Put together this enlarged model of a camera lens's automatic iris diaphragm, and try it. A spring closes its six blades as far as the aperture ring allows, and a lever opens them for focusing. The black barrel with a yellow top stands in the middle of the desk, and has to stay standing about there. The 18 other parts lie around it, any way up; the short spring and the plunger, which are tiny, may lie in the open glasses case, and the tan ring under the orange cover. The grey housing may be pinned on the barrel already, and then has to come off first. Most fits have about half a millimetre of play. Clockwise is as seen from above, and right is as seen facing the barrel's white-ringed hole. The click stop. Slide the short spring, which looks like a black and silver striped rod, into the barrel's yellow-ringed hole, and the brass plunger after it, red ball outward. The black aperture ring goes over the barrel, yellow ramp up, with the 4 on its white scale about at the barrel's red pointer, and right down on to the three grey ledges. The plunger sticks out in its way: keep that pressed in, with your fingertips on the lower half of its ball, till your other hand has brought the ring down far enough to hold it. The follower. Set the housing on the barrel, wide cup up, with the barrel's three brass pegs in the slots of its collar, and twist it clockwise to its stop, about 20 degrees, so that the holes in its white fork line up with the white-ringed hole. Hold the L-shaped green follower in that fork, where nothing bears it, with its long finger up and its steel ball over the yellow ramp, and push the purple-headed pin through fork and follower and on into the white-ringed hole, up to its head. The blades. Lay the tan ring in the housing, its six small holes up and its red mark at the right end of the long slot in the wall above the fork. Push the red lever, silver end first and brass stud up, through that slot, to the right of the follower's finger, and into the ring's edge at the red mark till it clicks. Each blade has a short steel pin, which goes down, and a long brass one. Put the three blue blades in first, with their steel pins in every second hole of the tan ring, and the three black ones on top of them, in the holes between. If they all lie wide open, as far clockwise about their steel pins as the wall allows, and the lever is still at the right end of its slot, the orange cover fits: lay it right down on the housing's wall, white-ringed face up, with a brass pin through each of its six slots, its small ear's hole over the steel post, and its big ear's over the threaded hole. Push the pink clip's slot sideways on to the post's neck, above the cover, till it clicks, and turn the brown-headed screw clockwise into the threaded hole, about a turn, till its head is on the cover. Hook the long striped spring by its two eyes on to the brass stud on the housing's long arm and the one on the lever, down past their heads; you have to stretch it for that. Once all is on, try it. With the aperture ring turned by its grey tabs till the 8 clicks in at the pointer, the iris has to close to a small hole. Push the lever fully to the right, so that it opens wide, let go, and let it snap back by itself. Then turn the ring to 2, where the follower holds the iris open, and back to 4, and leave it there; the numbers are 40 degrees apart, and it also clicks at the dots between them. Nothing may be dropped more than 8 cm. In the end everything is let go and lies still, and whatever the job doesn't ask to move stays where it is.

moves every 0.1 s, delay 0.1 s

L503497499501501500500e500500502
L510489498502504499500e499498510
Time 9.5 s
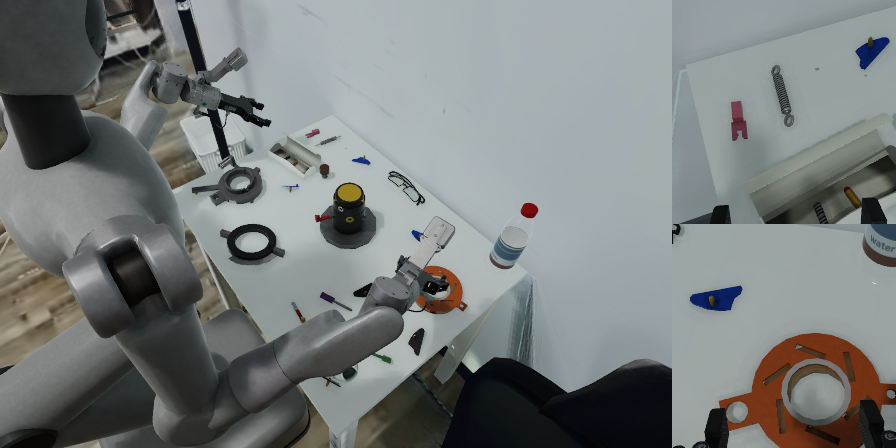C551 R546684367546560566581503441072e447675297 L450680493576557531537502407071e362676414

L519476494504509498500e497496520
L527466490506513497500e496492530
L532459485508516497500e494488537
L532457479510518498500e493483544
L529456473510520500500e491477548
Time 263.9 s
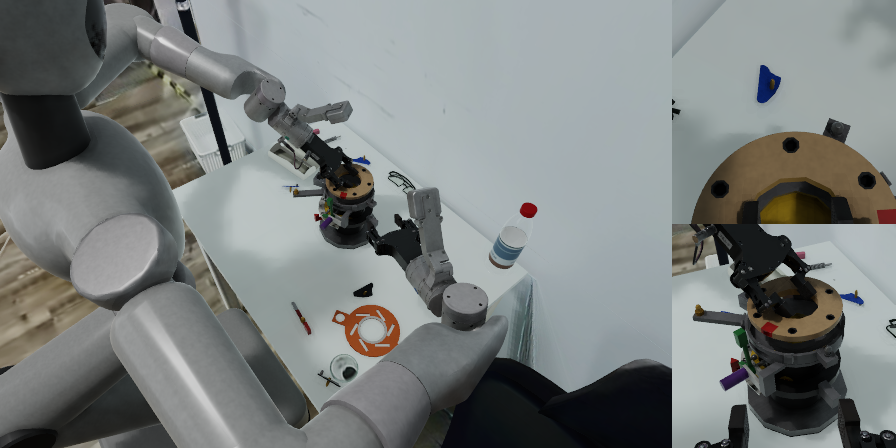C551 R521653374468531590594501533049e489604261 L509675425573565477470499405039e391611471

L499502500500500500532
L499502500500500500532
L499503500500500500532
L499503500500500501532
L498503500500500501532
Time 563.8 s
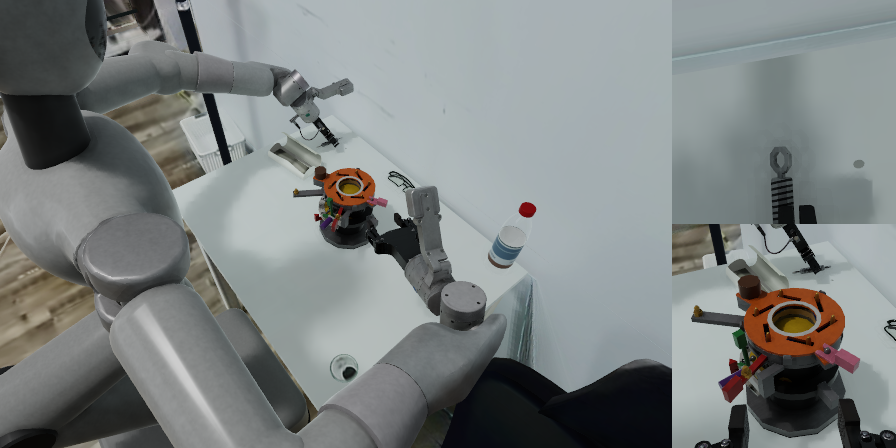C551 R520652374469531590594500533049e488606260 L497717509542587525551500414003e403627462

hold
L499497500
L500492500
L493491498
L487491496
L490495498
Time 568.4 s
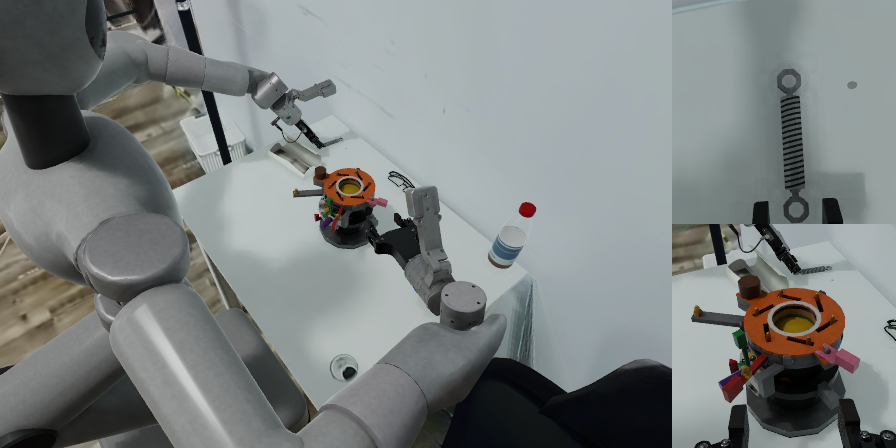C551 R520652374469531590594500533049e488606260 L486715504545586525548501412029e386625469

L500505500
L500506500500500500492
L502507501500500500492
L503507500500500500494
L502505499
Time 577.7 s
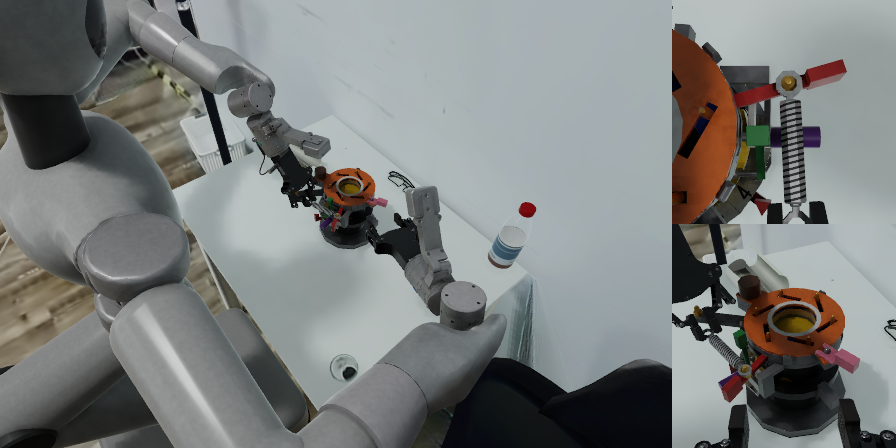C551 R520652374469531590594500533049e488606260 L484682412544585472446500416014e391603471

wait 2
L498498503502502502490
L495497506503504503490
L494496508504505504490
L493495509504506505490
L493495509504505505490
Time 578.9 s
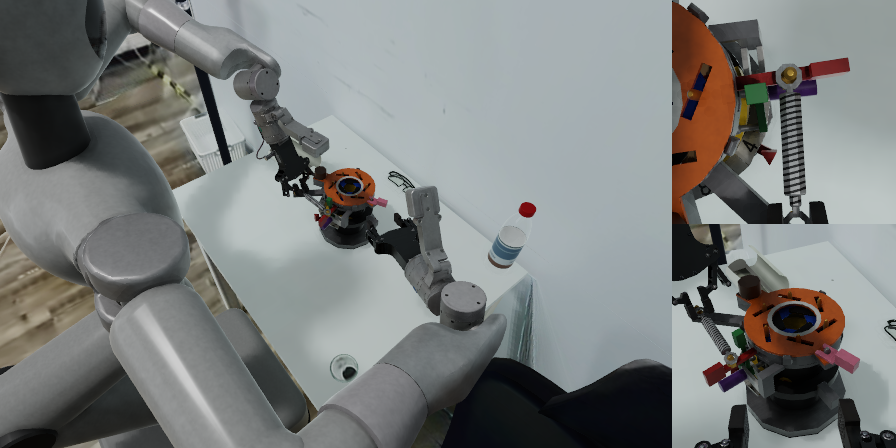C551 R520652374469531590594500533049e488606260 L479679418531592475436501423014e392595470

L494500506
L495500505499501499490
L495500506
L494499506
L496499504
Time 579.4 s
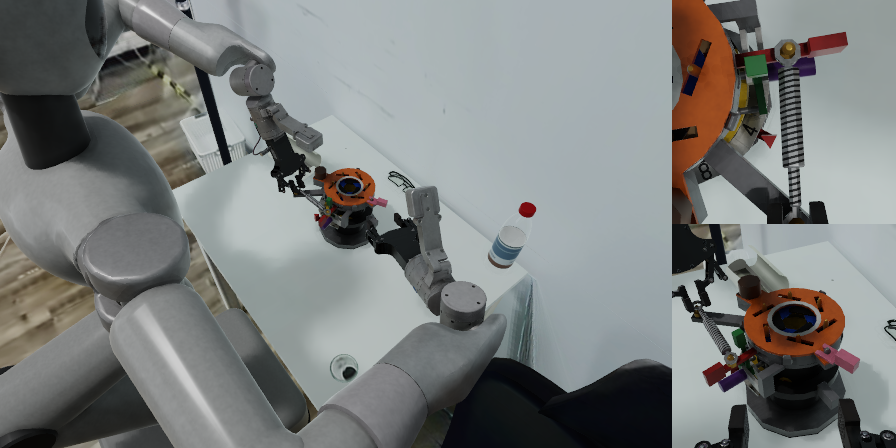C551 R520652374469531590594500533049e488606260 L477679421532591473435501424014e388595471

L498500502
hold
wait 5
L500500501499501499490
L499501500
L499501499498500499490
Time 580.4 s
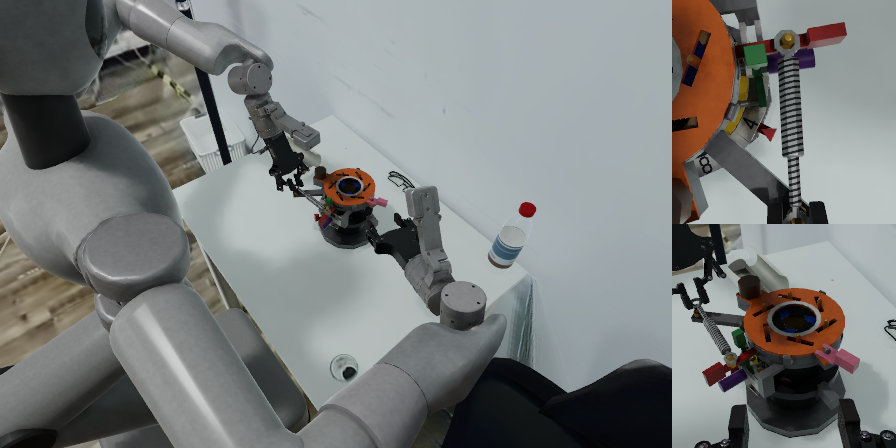C551 R520652374469531590594500533049e488606260 L476679422532591473434501425014e387594471

L500501499497500499490
hold
hold
hold
hold
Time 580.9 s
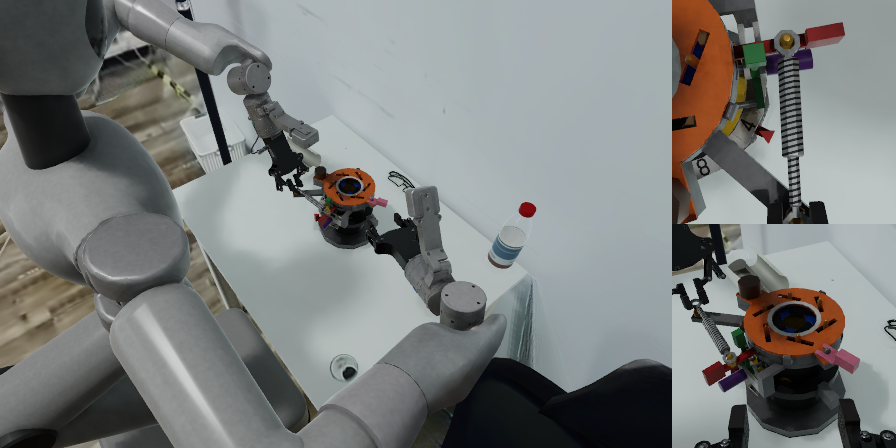C551 R520652374469531590594500533049e488606260 L476680422533590470434500425014e385595472

L500501499
L500502499499501499490
hold
L499502500499500499490
L500502499499500498490
L500502499499500498490
L500502499498500499490
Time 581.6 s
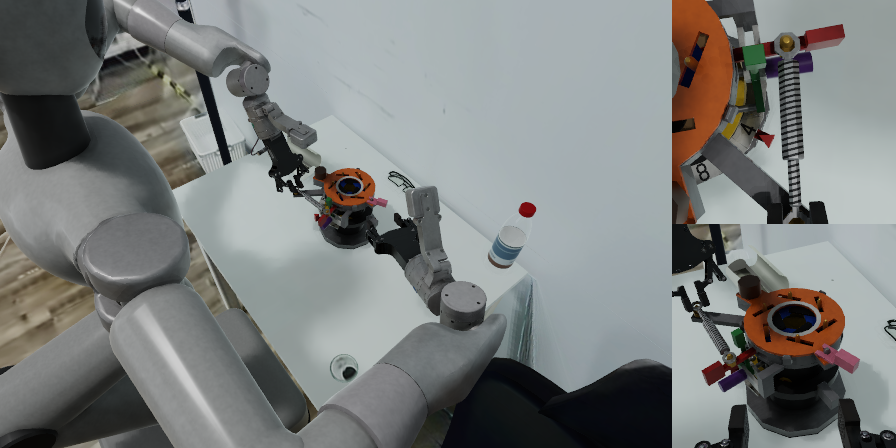C551 R520652374469531590594500533049e488606260 L476680421535588469434500425014e384596472

L499502499
hold
hold
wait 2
L500501500499500498490
L500502499498500497490
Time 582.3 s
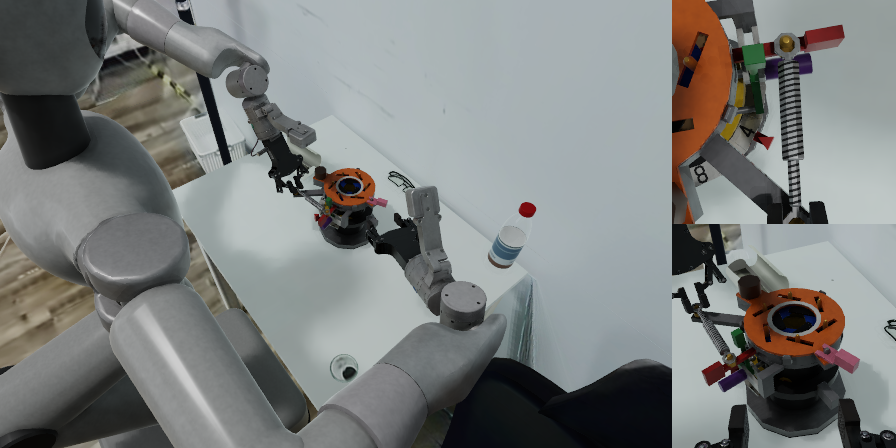C551 R520652374469531590594500533049e488606260 L476681421537587467434500425014e383597472

L499503500
L500503500498500498490
hold
hold
hold
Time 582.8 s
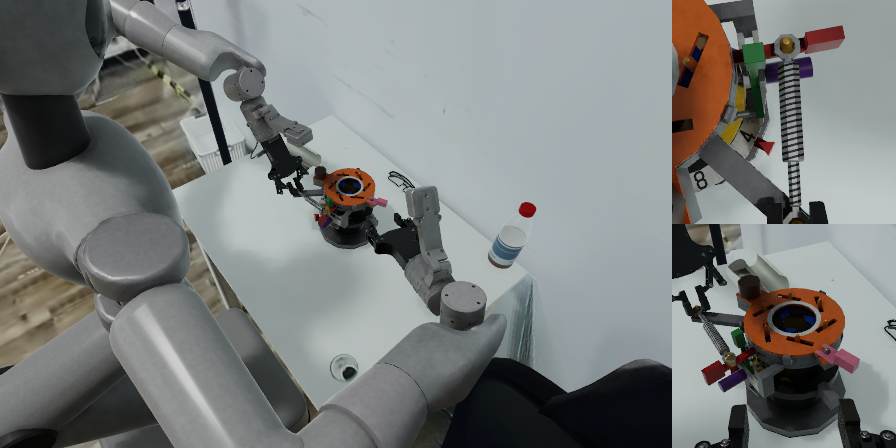C551 R520652374469531590594500533049e488606260 L476682421540585465434500425014e381599473

hold
L500500500500500500514
L500500500500500500508
L500500500500500500506
hold
hold
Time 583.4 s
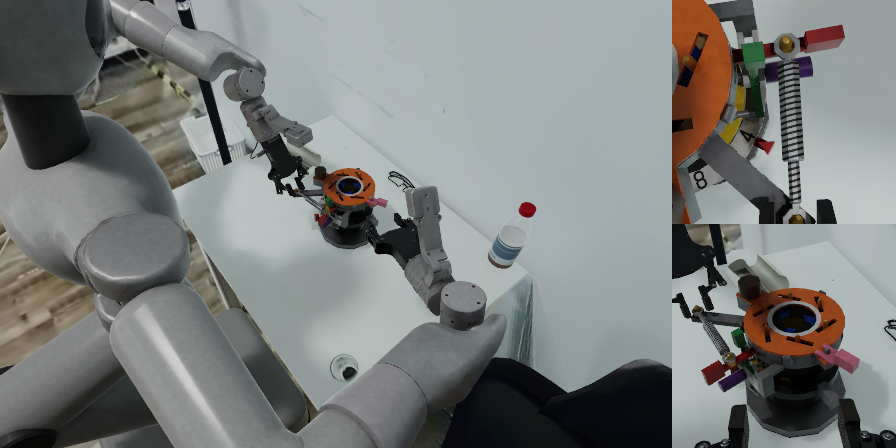C551 R520652374469531590594500533049e488606260 L476682421540585465434500425022e380598473

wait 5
L500489500
L500479500
L500482514496499496500
L498491527492498492500
L498506537490495492500
L498515535489495492500
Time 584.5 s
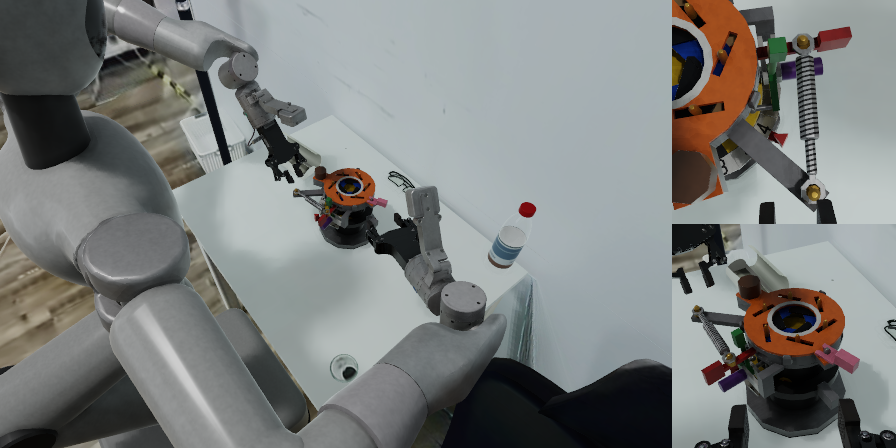C551 R520652374469531590594500533049e488606260 L475676428545579458434498425022e373599473

L498513524493497495500
L500514522493496493500
L504515525491495489500
L504522528490493490500
L506523522491494489500
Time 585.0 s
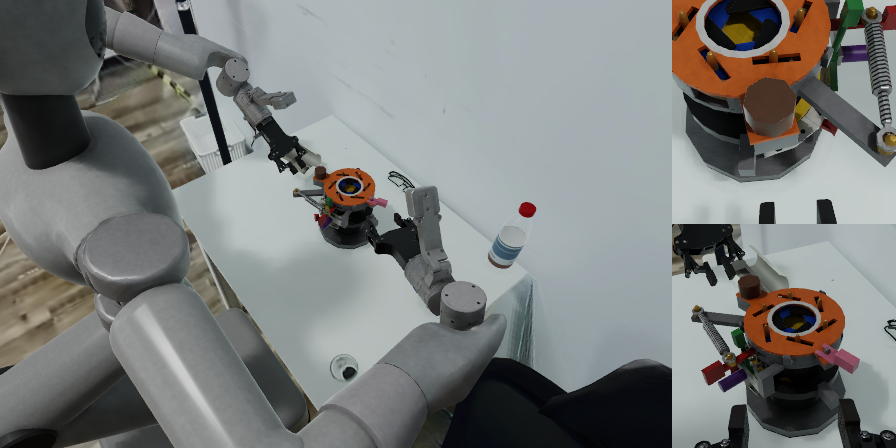C551 R520652374469531590594500533049e488606260 L476683441561562451440496420022e366606473

L509524513492494488500
L511522505493494489500
L509514501496496492500
L508508496498498494500
L510505494499498495500
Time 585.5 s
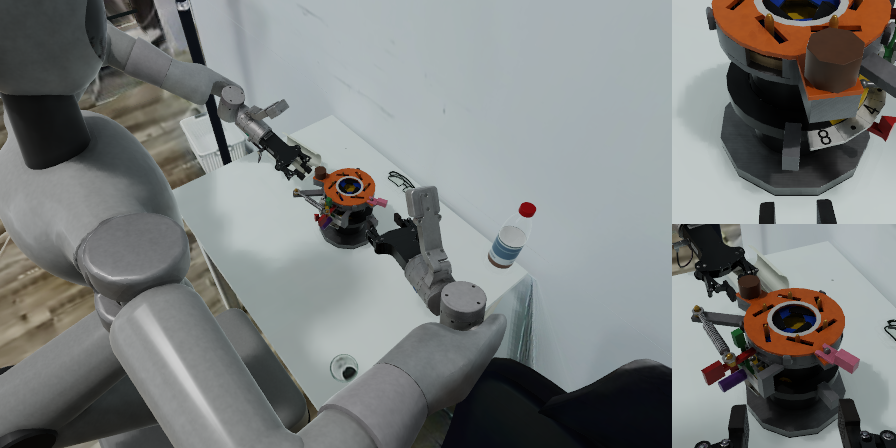C551 R520652374469531590594500533049e488606260 L480693446575544450446497416022e368616473

L509505493499498495500e503514498
L508503494499499496500e502513498
L506503495498499497500
L507501497499499496500
L507501497499498496500
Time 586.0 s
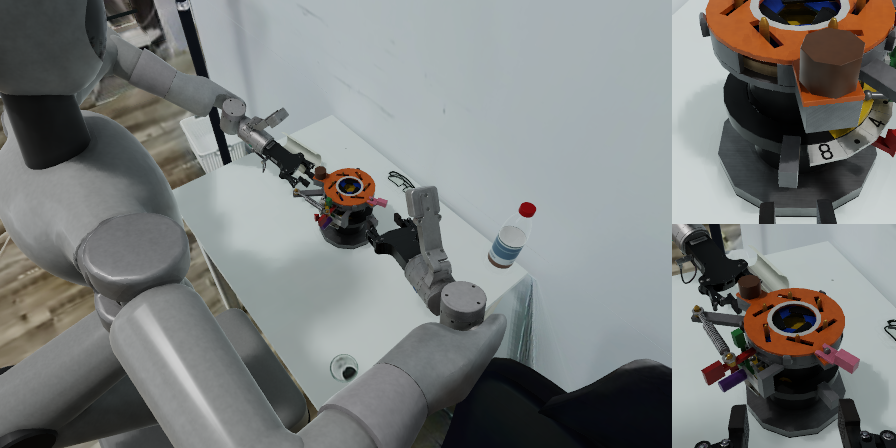C551 R520652374469531590594500533049e488606260 L483696443578538451448498415022e370622472

L507501497499499497500
L506501496500499497500
L505499498
L503498499
L503497500
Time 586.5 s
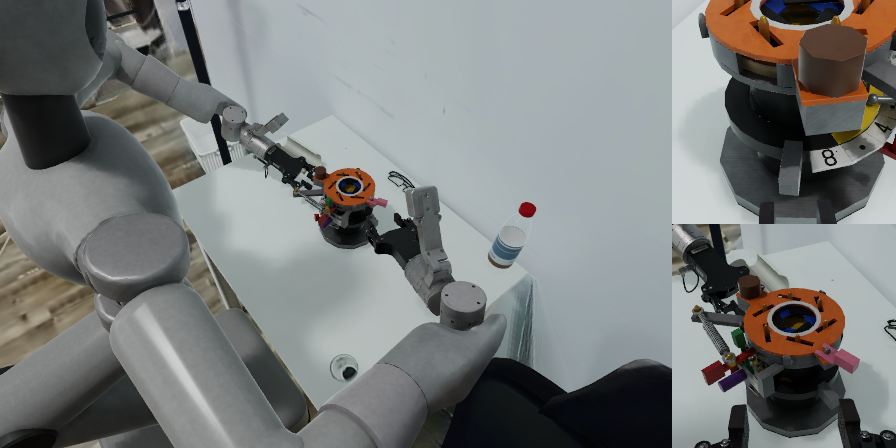C551 R520652374469531590594500533049e488606260 L484697442581535452449500414022e371624471

L503497500
L503497500
L503497500
L502498500
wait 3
R503496514501503503460
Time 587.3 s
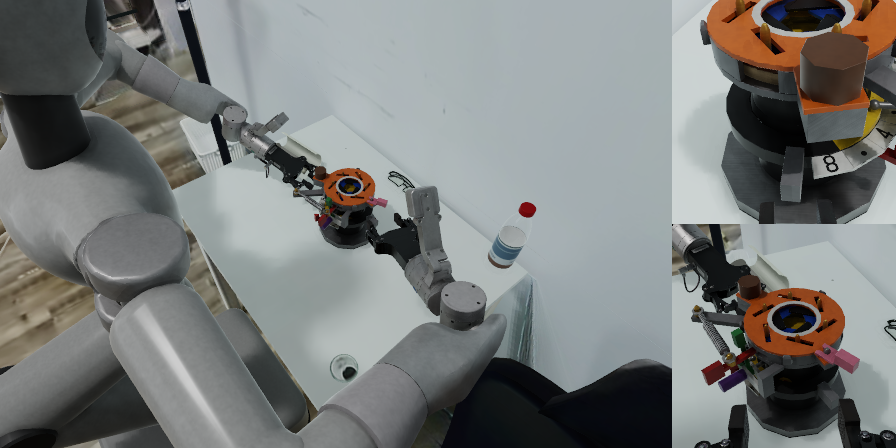C551 R520652374469531590594500533049e488606260 L485697442581534452449500414022e371624471

R506491528502507505460
R503488536502507505463
R501488536502507505481
R500490537501508506500
R499491536500508507500
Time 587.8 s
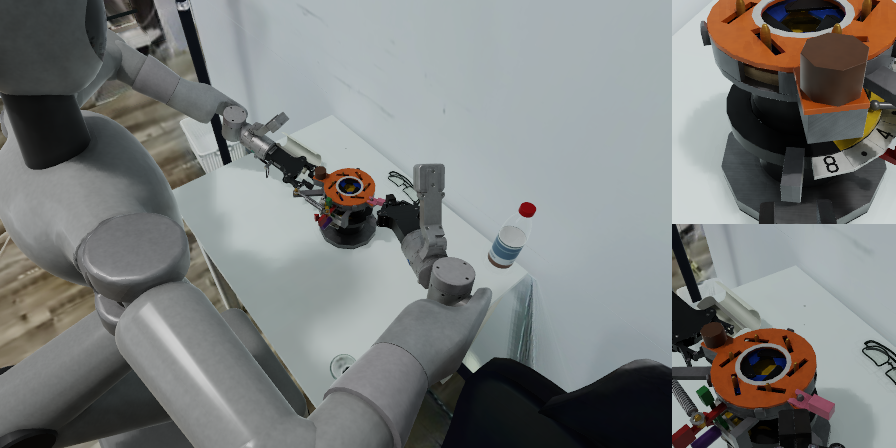C551 R524649388480527594598508519000e492607264 L485697442581534452449500414022e371624471

R496493537499508507500
R494497538498508507500
R492498533497507506500
R487502531495507506500
R483505532493507507500
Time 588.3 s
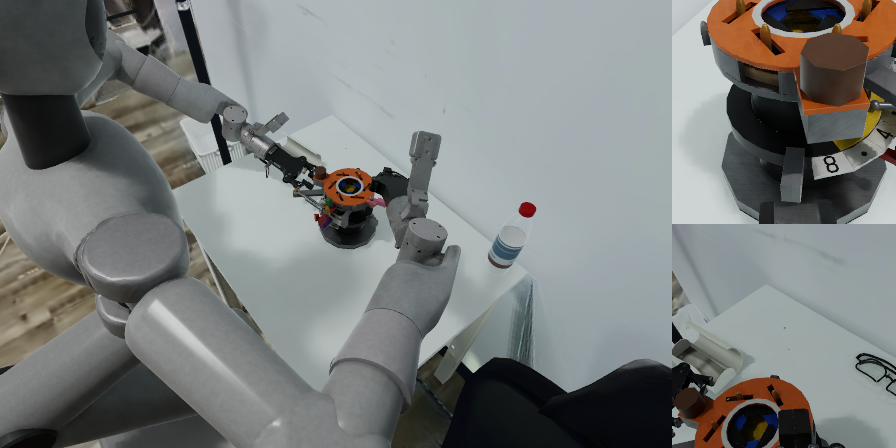C551 R523648405493529595598522501000e497608271 L485697442581534452449500414022e371624471

R483504525494504505500
R480507521492503504500
R476513520489505505500
R476509517492502503500
R474510512491500501500
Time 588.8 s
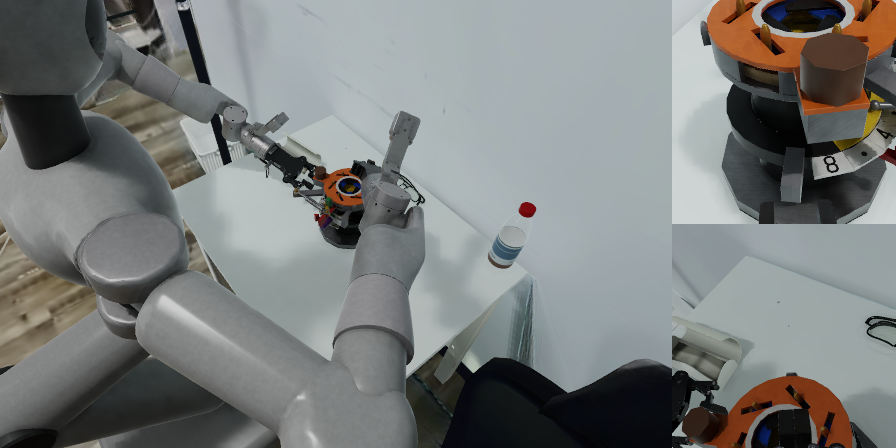C551 R515654416499544590594531486000e503608279 L485697442581534452449500414022e371624471

R472515508487502501500
R472511508490500501500
R472510504490498499500
R471515498487499498500
R473510499490498498500
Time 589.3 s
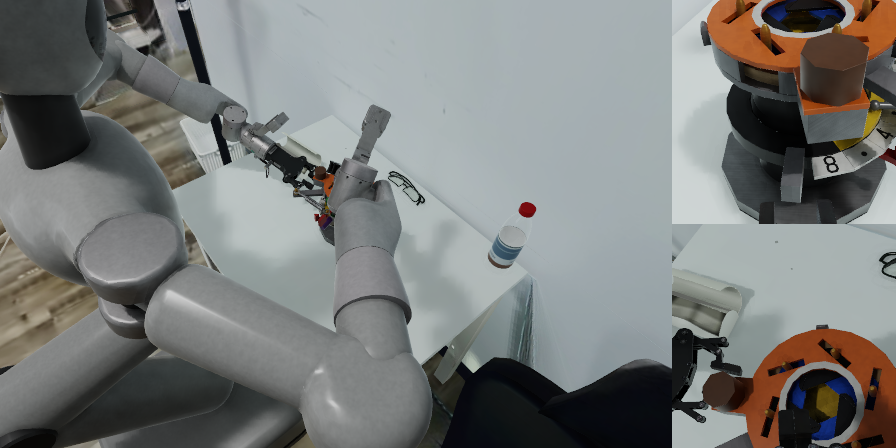C551 R503662418501562578593528477000e506608287 L485696442581534452449500414022e371624471

R473510496490496496500
R472513491487496495500
R476509494490496497500
R481505494492496496500
R483506491492496494500
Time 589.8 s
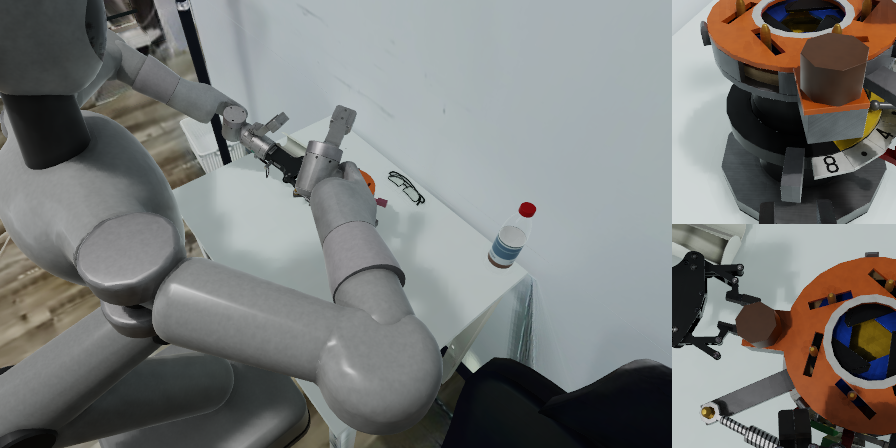C551 R491668414502577564596517476000e509606295 L485696442581534452449500414022e371624471

R481505492493495495500
R487504495495497497500
R491502495495497496500
R491502494495497496500
R491501496497497496500
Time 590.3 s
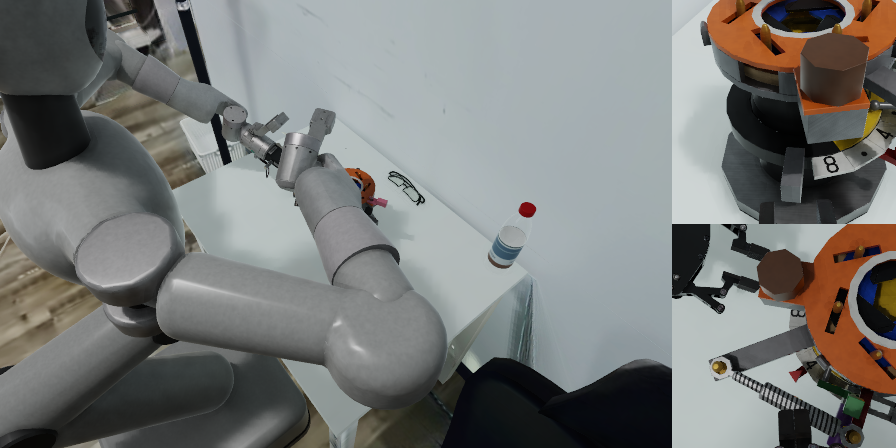C551 R485671410505583555598508480000e510604300 L485696442581534452449500414022e371624471

R493501496497497497500
R494501496497497498500
R495501496498498497500
R494501496497498497500
R494501497497498498500
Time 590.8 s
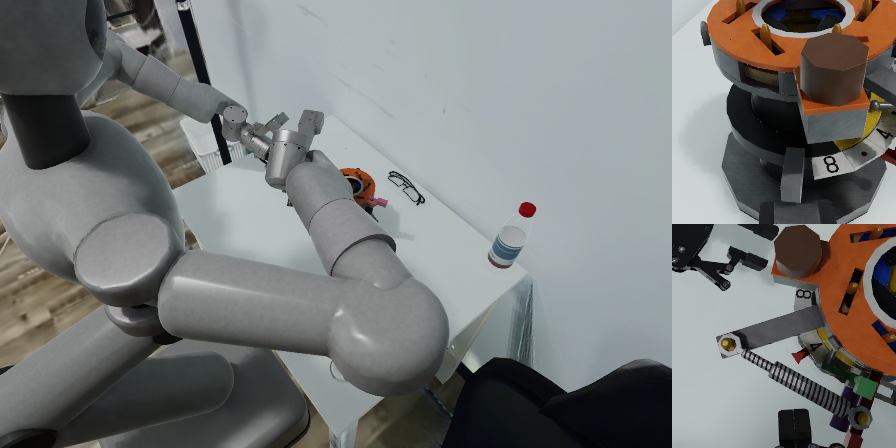C551 R482671408507586551599502483000e511603302 L485696442581534452449500414022e371624471

R497500499
hold
hold
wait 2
L509503495
L518506490
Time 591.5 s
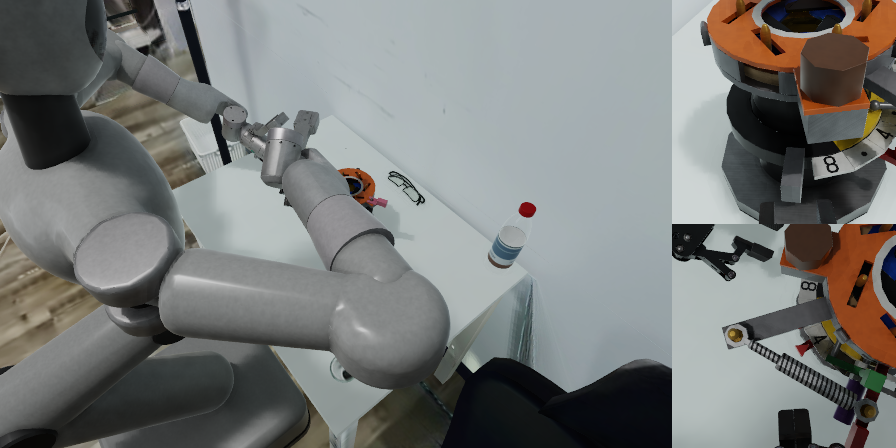C551 R481672407508587549599500484000e511602304 L486697441581534453449500414022e372624471

L518506489
L514506493
L506504495499496501494
L499501494499493501494
L494500492500493500500
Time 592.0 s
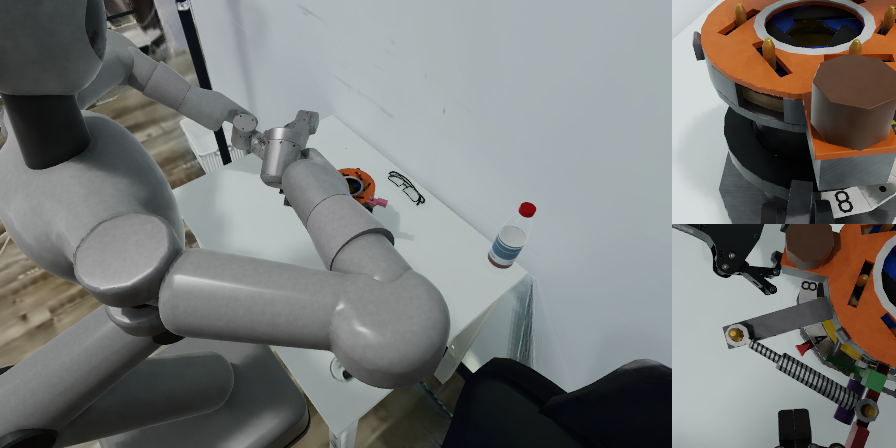C551 R481672407508587549599500485000e511602304 L492699437583534456453500412019e377627470

L493501491500493500500
L492502489499493501500
L491503488499493501500
L492503488499493501500
L492504489499493501500
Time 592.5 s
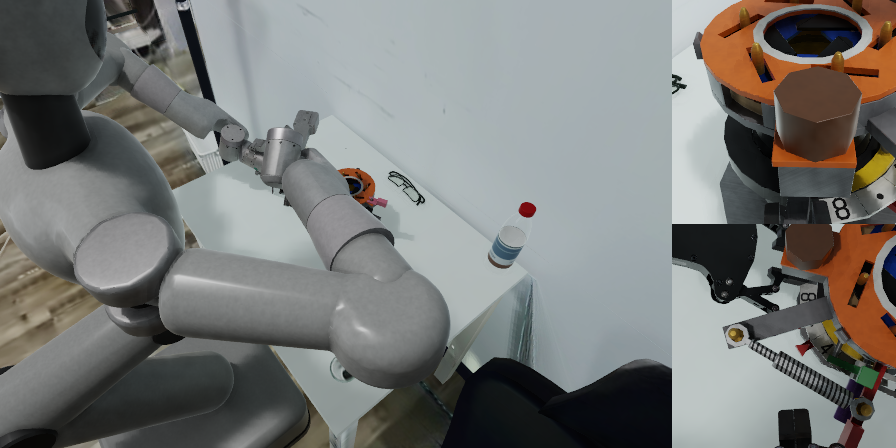C551 R481672407508587549599500485000e511602304 L491698434589534469467501406017e372627470

L493504489500493501500
L493504488500493501500
L493504487499493501500
L493504487499493501500
L494504487499493502500
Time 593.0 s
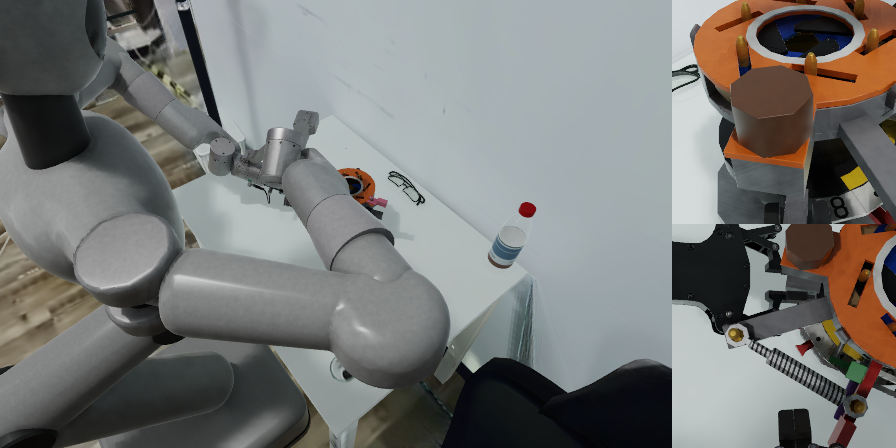C551 R481672407508587549599500485000e511602304 L489698431593533483482501402017e370629469

L495504486499493502500
L496504490499497501500e498509497
L497503490499497501500e498509497
L498502494500495500500
L499500491500496500500
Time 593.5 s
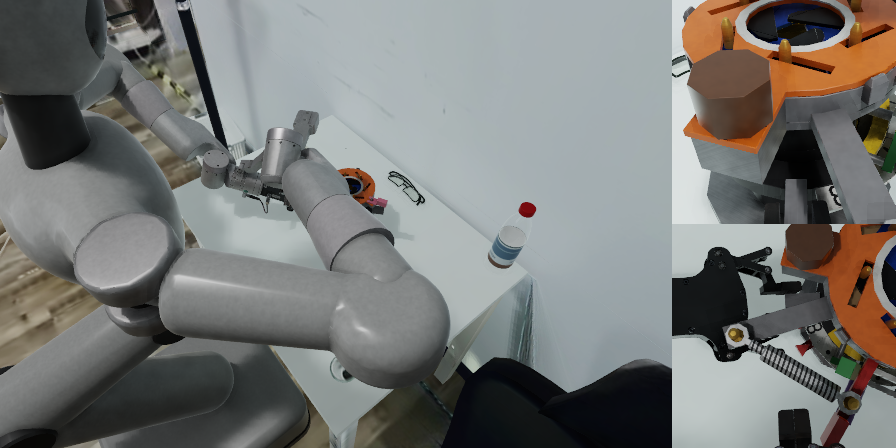C551 R481672407508587549599500485000e511602304 L488699427594535494493500400017e370633468

L499500492499495500500
L499500491499495500500
L499500491499495500500
L500500493
L500500495
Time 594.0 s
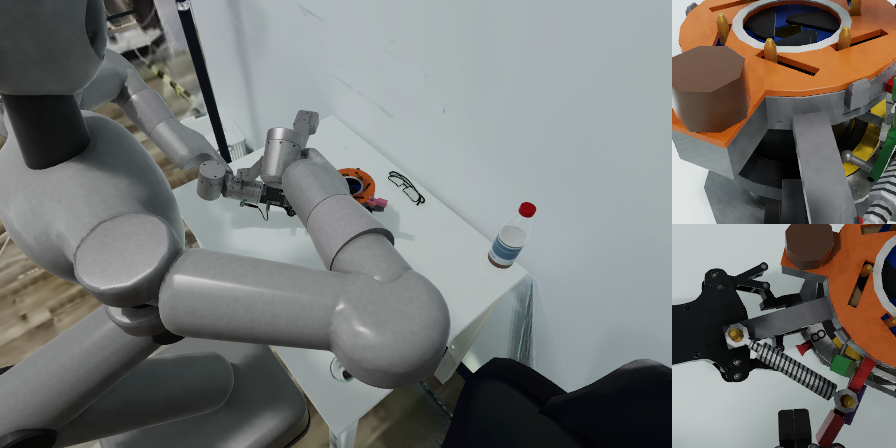C551 R481672407508587549599500485000e511602304 L487699425594534502503500400017e372636466

hold
hold
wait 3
R501513500
R502526499
R499529498
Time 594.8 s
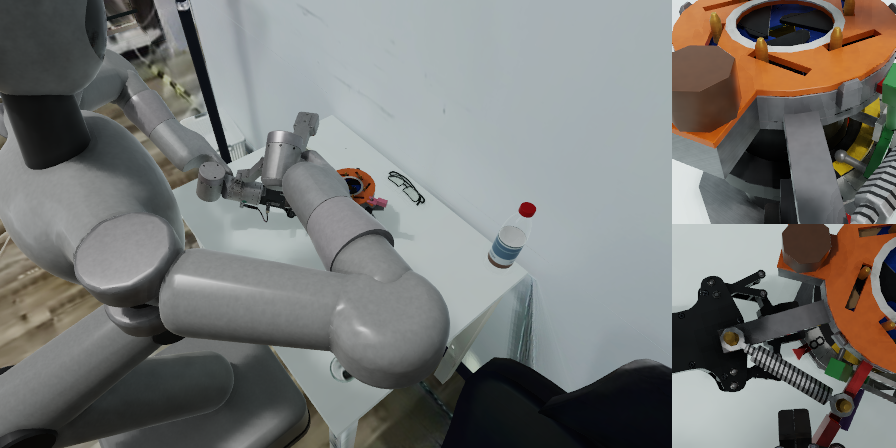C551 R482674408509586550599499485000e511603304 L487699424594534502503500400017e373637466

R498524498
R502515494
R507509489
R512504487
R513502486
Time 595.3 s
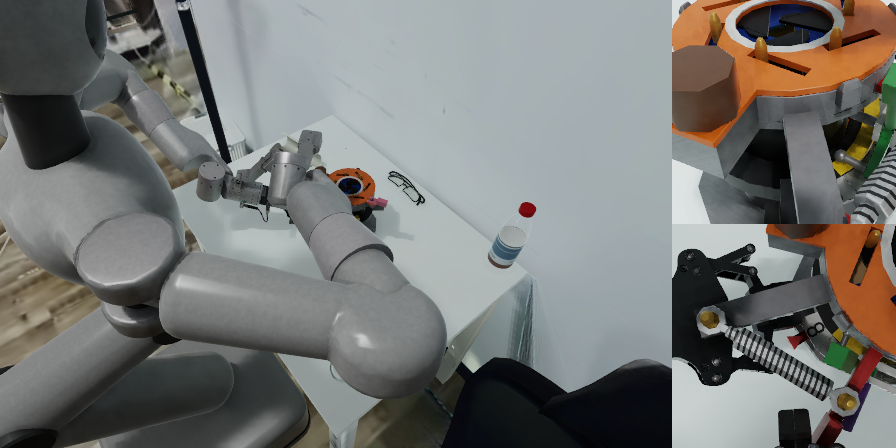C551 R483682405508587549599500485000e511607301 L487699424594534502503500400017e373637466

R514501487
R516500488
R516500489
R516500490
R512500493
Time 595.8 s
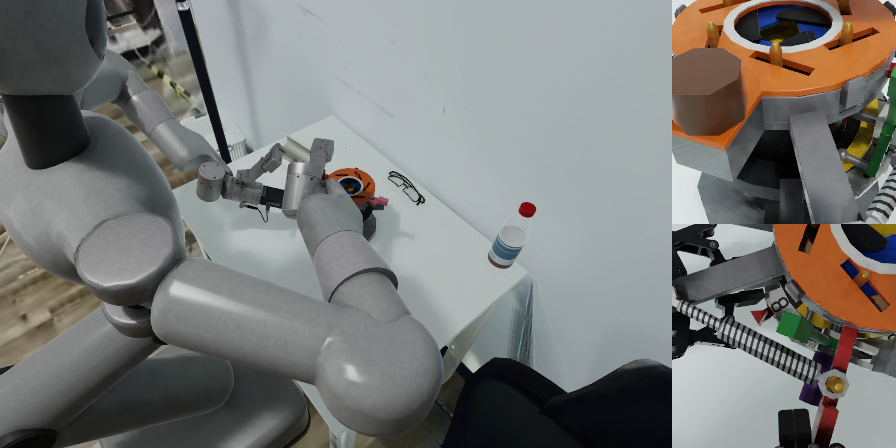C551 R489683399507587549599500486000e509606293 L487699424594534502503499400017e373637466

R512500495
R511500496
R511500496
R510500497
R508501497
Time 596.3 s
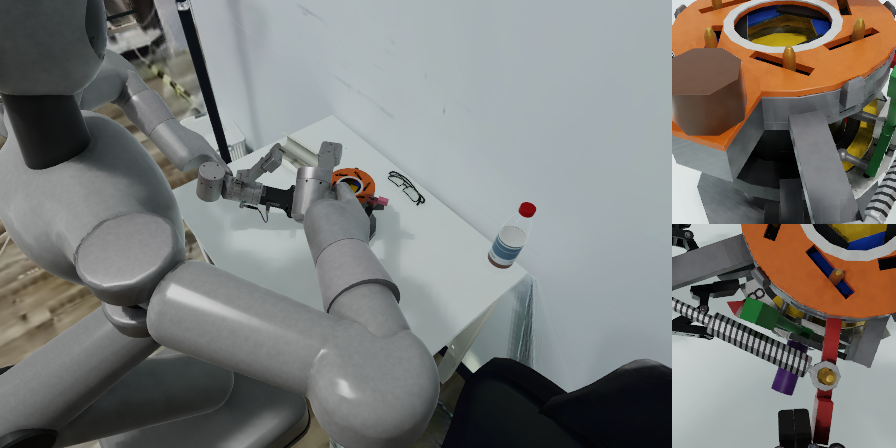C551 R493683397507587549599500485000e507605289 L487699424594534502503499400017e373637466

R508500497
R509500497
R508500498
R506500499
R504500500
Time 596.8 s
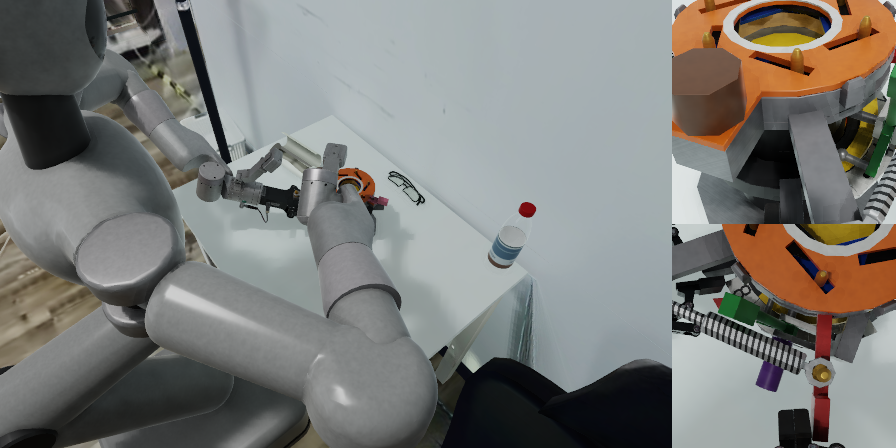C551 R495683396507587549599500485000e507605288 L487699424594534502503499400017e373637466

R504500500
R503500500
R503500500
R503500500
R503500500
R503500500
R503500500
R502500500
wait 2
R502484499
R502468499500499500500
R501459498
R497459494
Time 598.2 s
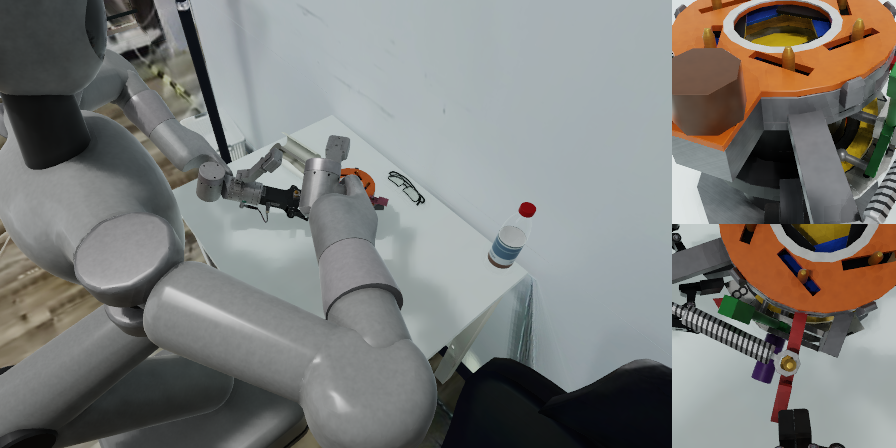C551 R496675395507587548599501485000e506603286 L487699424594534502503499400017e373637466

R498475496
R500490500
hold
hold
hold
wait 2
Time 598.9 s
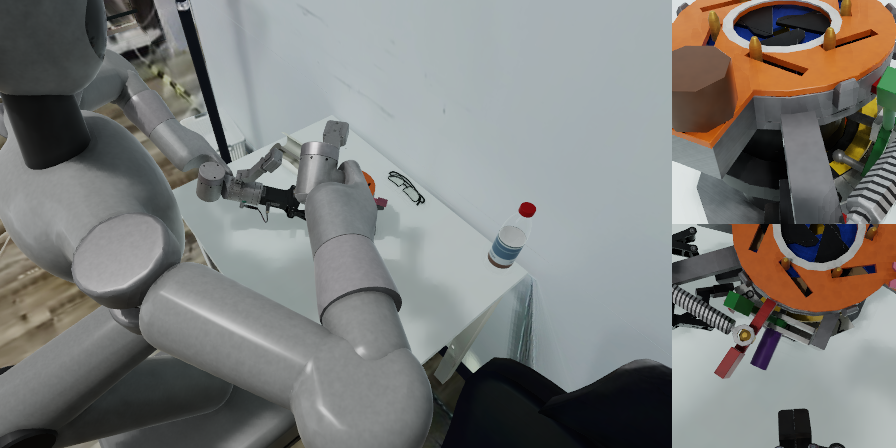C551 R495667394507587549599500486000e505600283 L487699424594534502502499400017e372637466

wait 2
L500500504500504500500
L499500507500508500500
L499500510501508500500
L499502512501507501500
L500502512501507501500
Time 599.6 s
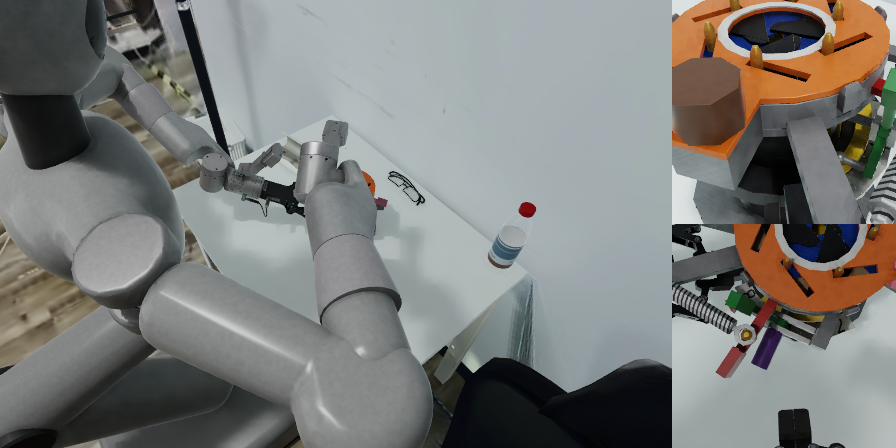C551 R495667394507587549599500486000e505600283 L488698425594534491491499400017e371633468

L500502515501507500500
L501502516501507500500
L501502516501506501500
L502502515501506501500
L502502515501507500500
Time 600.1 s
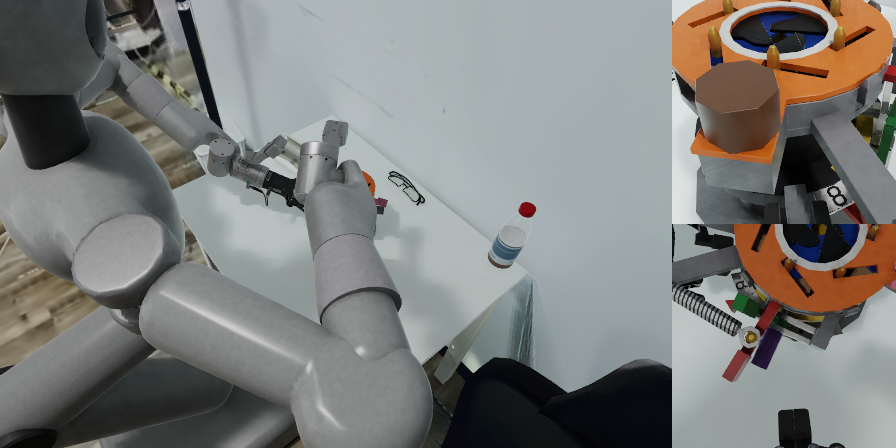C551 R495667394507587549599500486000e505600283 L488698428591534477476499403017e370630469

L503502515501507500500
L503502515501506500500
L504502514501506500500
L505501514501507500500
L506500513501506500500
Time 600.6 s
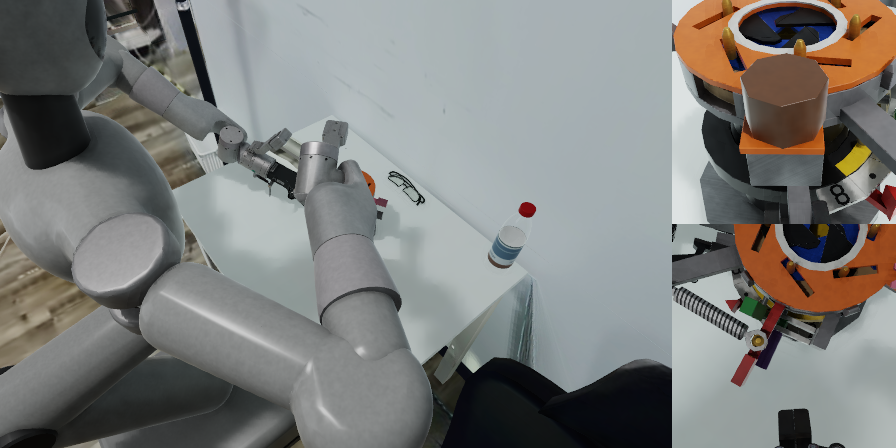C551 R495667394507587549599500486000e505600283 L489699432586534463461499408017e371628470

L506500513501504500500
L505499510501504500500
L505499510501504500500
L506499510501504500500
L506499509501504499500
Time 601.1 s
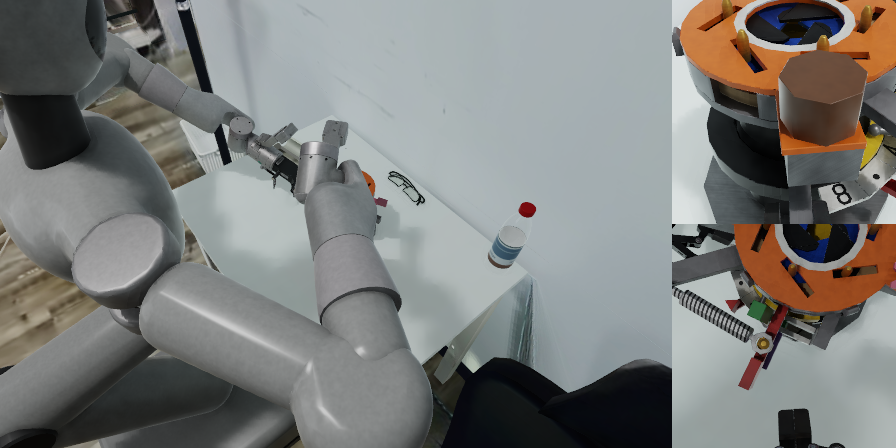C551 R495667394507587549599500486000e505600283 L491699435582535454451499413017e375628470

L505498508
L503498506
L502498504
L502498504
L502498504
L502498504
L502498504
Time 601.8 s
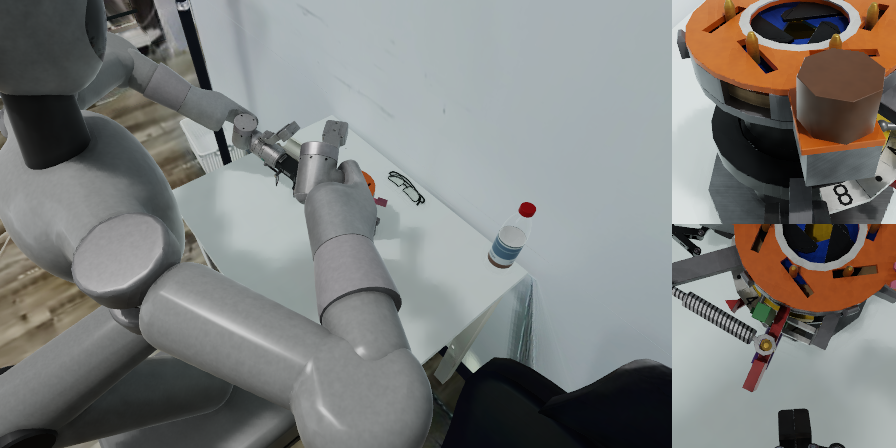C551 R495667394507587549599500486000e505600283 L492699437580535452448500414017e377628470

L502499503
L501499502
hold
hold
R509488496502500501527 L500499500500500500507
R517476492503501502527 L499499501500500500507
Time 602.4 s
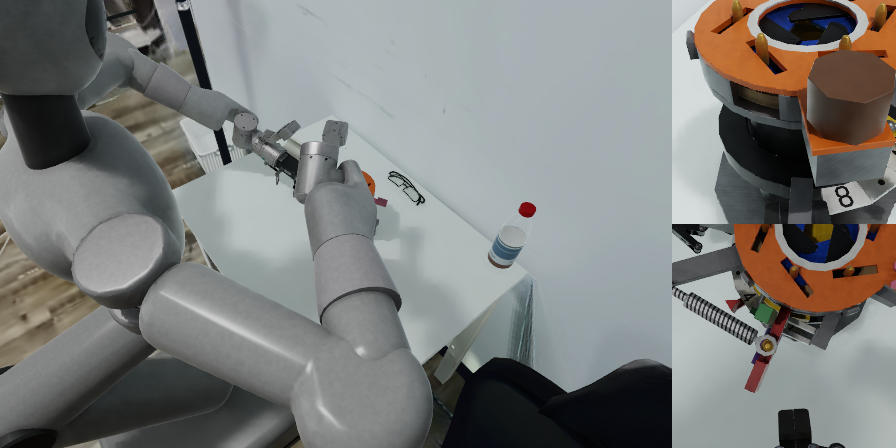C551 R495666393506587549599501486003e504600282 L492699438581535452449500414018e377628470

R524471491503503501520 L498499501499500500505
R526473499505503502505 L492498502
R529475507508502503500 L487496504
R530477508508503504500 L485495505
R529481511508502504500 L482492506500501500527
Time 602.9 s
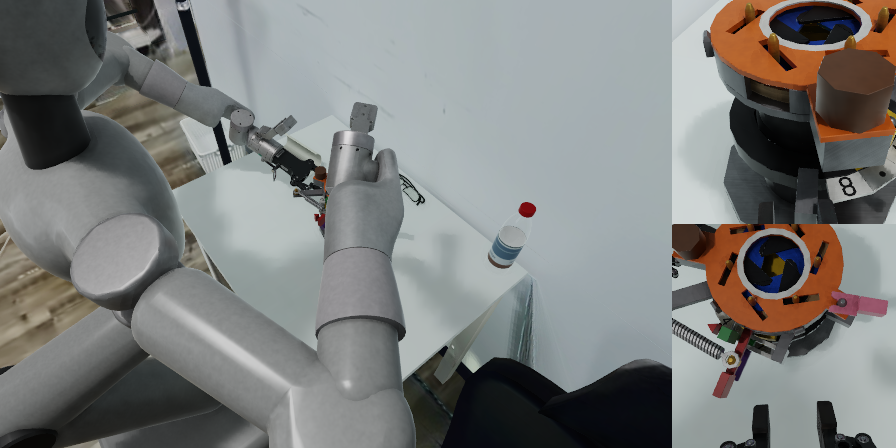C551 R506654393504582557599507484026e501599276 L489697440581534453450500413023e374626470

R530484516509501503500 L479490507500501501527
R530486517510501503500e502495505 L477489508500501501517
R529490518510498503500e503495507 L477483505
R531490519510497501500 L478478504500502500500
R529492519510497501500 L479476503499503500500
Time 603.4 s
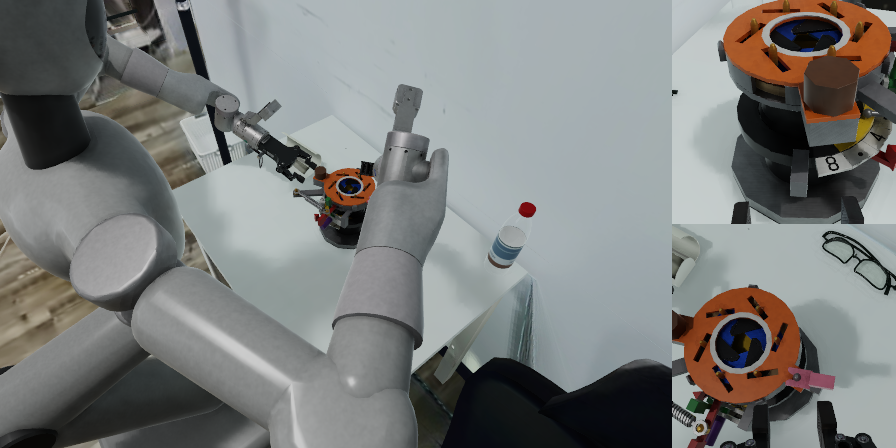C551 R522645401499570571598514487026e501599277 L480689445581534452449500414049e363620471

R525500516509495501500 L479475504
R524505514509493500500 L479473505500502500500
R521507512507493499500 L482473504500502499500
R516512508505491498500 L482473504499502499500
R511516506505489498500 L480472504
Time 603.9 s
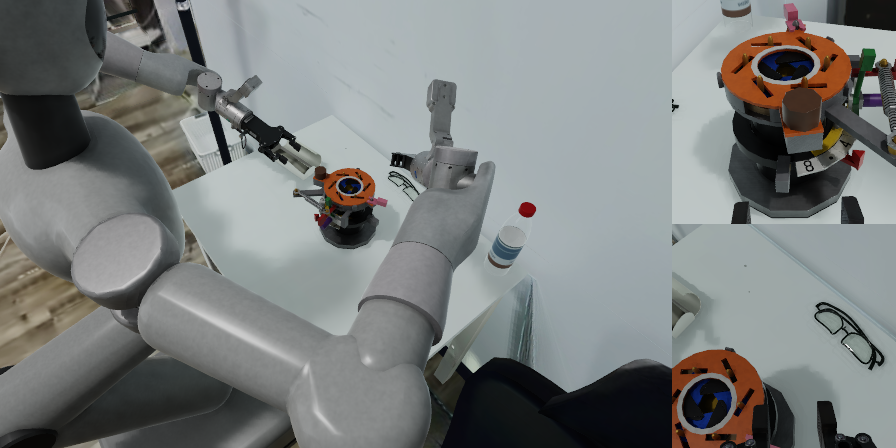C551 R534643409491557582599513502026e505600283 L470675448580533449447500415049e351613470

R509518504503491498500 L482474505500502499500
R505522501502490497500 L482473505
R502524499501488497500 L480472505499502500500
R502526498500489497500 L482474505
R499530496499488496500 L490486502
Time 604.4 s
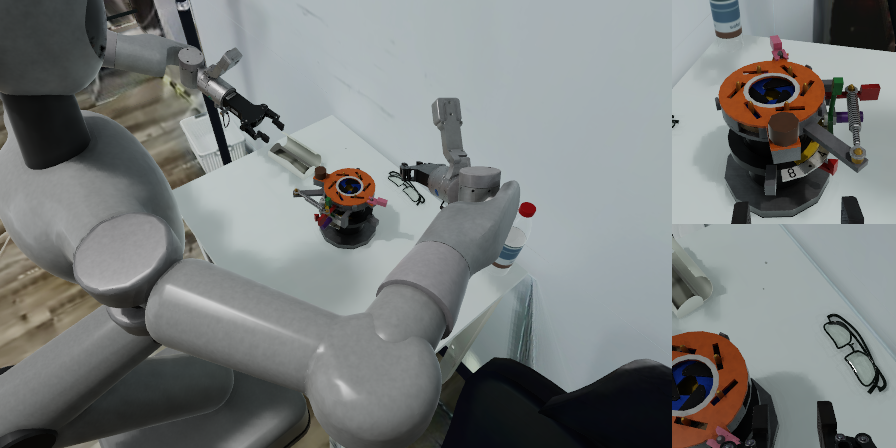C551 R538651410478553582597506522026e508602290 L461661452579531447444499417049e341608467

R495537492498486496500 L497496498
R495530493498490498500 L498501496
R494530494497491498500 L498501497
R492534492496489497500 L499501497
R491537492496489498500 L499501497
